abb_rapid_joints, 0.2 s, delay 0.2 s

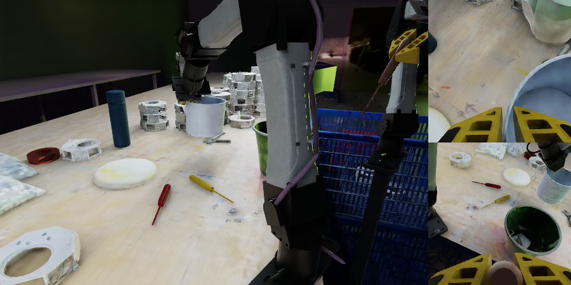R joints 125 74 82 -80 64 57, -11 -37 327, 66 63 -41, 74 -64 21, 17. L joints -20 104 85 -25 5 7, 473 124 187, 65 -33 -69, -47 -88 -3, 8. Camera -124 629 342, 65 -68 -35, -72 -69 0
T_ROB_R: MoveAbsJ [125.4,74.3,82.2,-79.8,64.3,57.2], vmax, fine, tool0;
T_ROB_R: g_MoveTo 16.6;
T_ROB_L: MoveAbsJ [-20.1,103.7,85.0,-24.7,5.1,6.8], vmax, fine, tool0;
T_ROB_L: g_MoveTo 8.1;

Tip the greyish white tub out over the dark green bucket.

T_ROB_R: g_MoveTo 2.2;
T_ROB_L: MoveAbsJ [-19.4,107.7,74.2,-7.8,7.4,4.3], vmax, fine, tool0;
T_ROB_L: g_MoveTo 0.0;
